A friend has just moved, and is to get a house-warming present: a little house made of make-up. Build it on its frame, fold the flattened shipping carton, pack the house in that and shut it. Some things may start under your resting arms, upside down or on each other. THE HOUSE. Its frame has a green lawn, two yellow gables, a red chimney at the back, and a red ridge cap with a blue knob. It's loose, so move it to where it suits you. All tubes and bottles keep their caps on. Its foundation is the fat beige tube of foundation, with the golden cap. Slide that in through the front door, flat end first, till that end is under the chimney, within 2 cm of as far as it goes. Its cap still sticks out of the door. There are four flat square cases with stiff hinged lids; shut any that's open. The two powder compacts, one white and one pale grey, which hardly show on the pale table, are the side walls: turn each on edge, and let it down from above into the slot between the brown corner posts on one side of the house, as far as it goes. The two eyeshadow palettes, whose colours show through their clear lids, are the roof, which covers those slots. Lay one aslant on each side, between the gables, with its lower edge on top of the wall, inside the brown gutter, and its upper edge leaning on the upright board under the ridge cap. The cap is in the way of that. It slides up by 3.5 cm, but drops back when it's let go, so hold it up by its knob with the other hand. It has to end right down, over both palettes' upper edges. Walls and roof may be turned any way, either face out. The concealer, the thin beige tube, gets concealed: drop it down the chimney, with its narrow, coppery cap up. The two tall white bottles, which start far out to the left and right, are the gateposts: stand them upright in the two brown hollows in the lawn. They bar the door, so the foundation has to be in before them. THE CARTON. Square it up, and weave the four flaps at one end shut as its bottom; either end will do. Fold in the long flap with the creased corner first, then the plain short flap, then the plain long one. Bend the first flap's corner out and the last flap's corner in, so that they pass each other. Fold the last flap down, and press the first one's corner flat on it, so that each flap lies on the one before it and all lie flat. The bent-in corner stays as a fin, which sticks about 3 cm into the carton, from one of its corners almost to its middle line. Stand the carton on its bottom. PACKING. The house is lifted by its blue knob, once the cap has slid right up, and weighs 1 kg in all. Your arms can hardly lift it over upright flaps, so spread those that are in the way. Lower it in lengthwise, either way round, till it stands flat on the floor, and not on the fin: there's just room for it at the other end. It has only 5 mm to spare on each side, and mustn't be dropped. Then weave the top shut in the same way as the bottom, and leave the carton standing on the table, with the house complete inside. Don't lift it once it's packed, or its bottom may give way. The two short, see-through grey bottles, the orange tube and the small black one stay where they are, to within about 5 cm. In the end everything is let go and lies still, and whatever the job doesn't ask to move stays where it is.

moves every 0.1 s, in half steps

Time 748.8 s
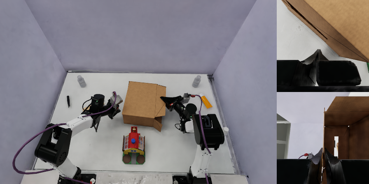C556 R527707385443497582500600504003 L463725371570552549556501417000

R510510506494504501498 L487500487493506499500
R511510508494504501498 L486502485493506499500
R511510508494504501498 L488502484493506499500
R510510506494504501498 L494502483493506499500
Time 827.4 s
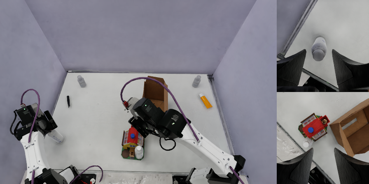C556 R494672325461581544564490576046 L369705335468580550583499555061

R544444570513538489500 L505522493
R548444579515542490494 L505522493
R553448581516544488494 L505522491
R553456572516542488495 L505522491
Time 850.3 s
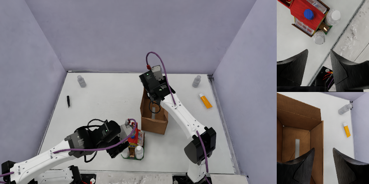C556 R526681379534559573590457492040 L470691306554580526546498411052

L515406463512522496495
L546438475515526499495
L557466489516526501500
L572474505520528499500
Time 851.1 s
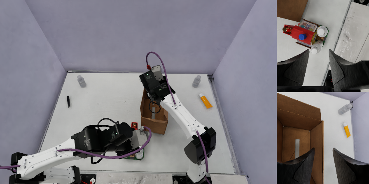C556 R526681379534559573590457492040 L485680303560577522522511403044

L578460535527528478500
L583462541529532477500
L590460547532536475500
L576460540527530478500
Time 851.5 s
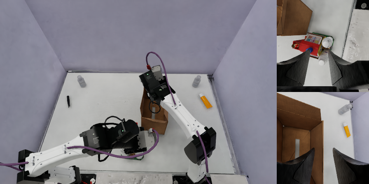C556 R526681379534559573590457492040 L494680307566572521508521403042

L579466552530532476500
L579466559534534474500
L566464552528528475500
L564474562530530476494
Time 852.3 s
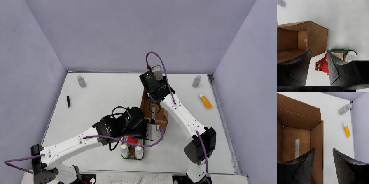C556 R526681379534559573590457492040 L507680323577560520491542410036

L537496539520522486500
L531494531518518487500
L528494529516516488500
L523496524513514489500
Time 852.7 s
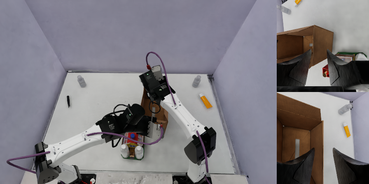C556 R526681379534559573590457492040 L510681327580557519486548414036

L521498525511512490500
L519498524511512490500
L519498524510512488500
L516496519508510489500
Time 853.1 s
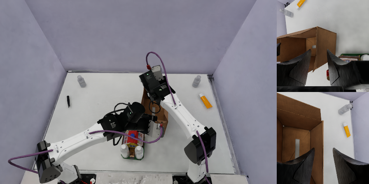C556 R526681379534559573590457492040 L512682329581555518484551416036

L513496513506508490500
L512494510505506493500
L510496506504506494500
L510496506504506494500
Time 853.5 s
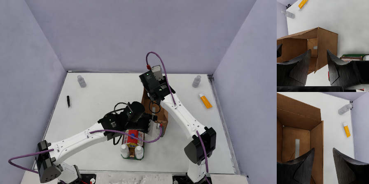C556 R526681379534559573590457492040 L512682330582554518483553417036

L510496506504506494500
L510496506501504493500
L508496507501504493500
L508494507501504493500
L508494507503504492500
L508494507504504494500
L508496507504504494500
L508496507502504495500
L508496507502504495500
L508496507502504495500
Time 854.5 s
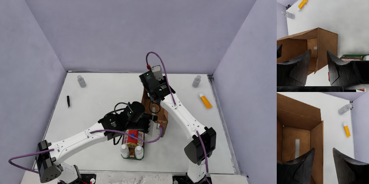C556 R526681379534559573590457492040 L512682330582554517483553417036

L508494507501504493500
L507494505501504493500
L507492505503504492500
L506492508504504494500
L506494508504504494500
L506494508504504494500
L505494506502504495500
L506494508501504493500
L505494506501504493500
L505494506501504493500
L505494506504504494500
L506494508504504494500
R503514496 L513504513501504493500
R506524495503500501500 L518514518501504493500
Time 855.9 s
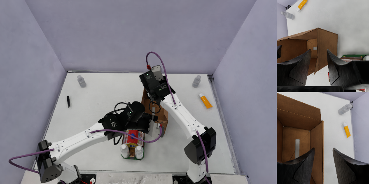C556 R526681379534559573590458492040 L512682330582554517482553417036

R507532492 L522520522501504493500
R506532495 L520520522501504493500
R505526502 L516516519501504493500
R506526504 L513510518503504492500
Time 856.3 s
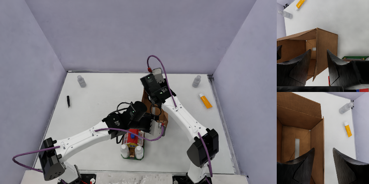C556 R527684378534559574591458492040 L514686332582555516482552416036

R510528502 L511508517503504492500
R511528499 L512510519503504492500
R509528500 L512512519501504493500
R509526500 L511510517503504492500
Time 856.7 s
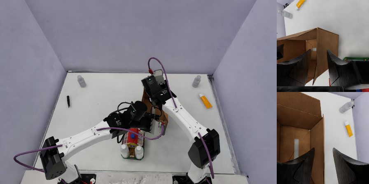C556 R528687378534558574591459491040 L515688334582554517483551416036

R505520502 L509504513503504492500
R504516500 L507500510503504492500
R503512501 L508494507503506492500
R502514499 L508494507503506492500
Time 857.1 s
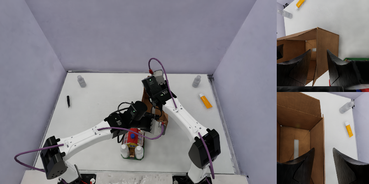C556 R528687379534558574591459491040 L515689334583554516483552416036

R504514498 L506496508504504494500
R503514496 L506496508504504494500
R503514496 L506496508502504495500
R503514496 L506496508502504495500
R503514496 L506496508502504495500
R503514496 L506496508502504495500
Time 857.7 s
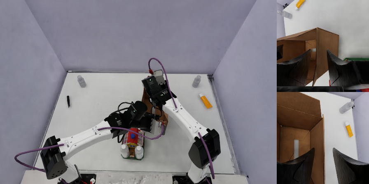C556 R528687379534558574591459491040 L515689334583554516483552416036

R503514496 L505494506504504494500
R503514496 L505494506504504494500
R503514496 L504494504502502495500
R502510499 L503498501
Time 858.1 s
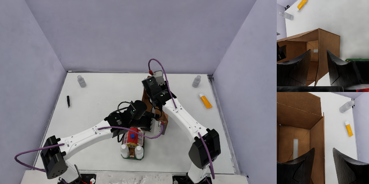C556 R529688378534558574590458491040 L516689335584553516483552417036

R500506500
hold
hold
R500502500499500503461 L501500502501502497464
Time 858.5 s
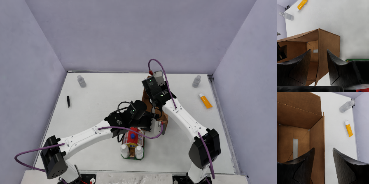C556 R529688378534558574590458491034 L516689335584552516483553417030

R500502500499500503461 L501500502501502497464
R500502500499500503474 L501500502501500497477
R496502500
R496502500
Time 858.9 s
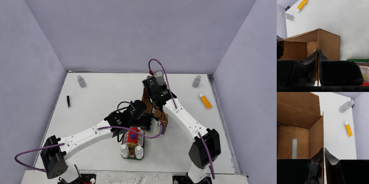C556 R529688378534558574590457491003 L516689335584552515482553417003

R496502500
R496502500
R496504500
R496502500
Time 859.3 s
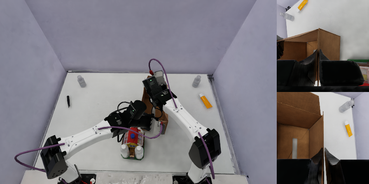C556 R530688378535558574590457491003 L516689335584552516483553417003

R496502500
R496502500
R495502498
R495502498
R495502498
R496502500
R495502498
R496502500
R496502500
R495502498
R496502500
R496502500
R496502500
R495502498
R496502500
R496502500
R495502498
R495502498
R496502500
R496502500
R496502500
R496502500
R498500501503500514498 L501498497503500501498
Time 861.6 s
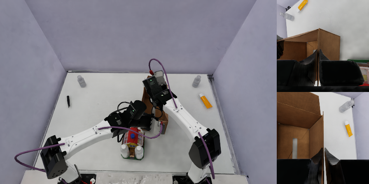C556 R530688378534558574590458492003 L516689336584551516483553417003

R504500503503500525498 L502498495506500499498
R506498504504500536498 L503500496508500498498
R509498505505500542498 L500500500511498499498
R512500507505502542498 L501500502513496498498
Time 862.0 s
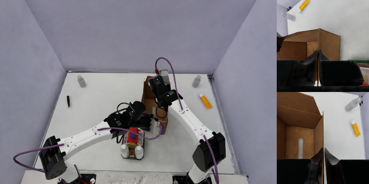C556 R530688378526561575595470492003 L516689335585550517484554417003

R515500508505502542498 L502500504513496500498
R516500510505504542498 L500500504513496500498
R516502510505506542498 L500500504514496502498
R516502510505506542498 L500502504516496501498
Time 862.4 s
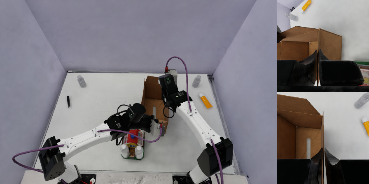C556 R532687378511564576599493492003 L516689335585548520486558420003

R517502512505506542498 L498502505516496501498
R517502512506506544499 L498502505514496502498
R518502513506506544498 L499502507514494502498
R520504513508508543498 L499502507514494502498
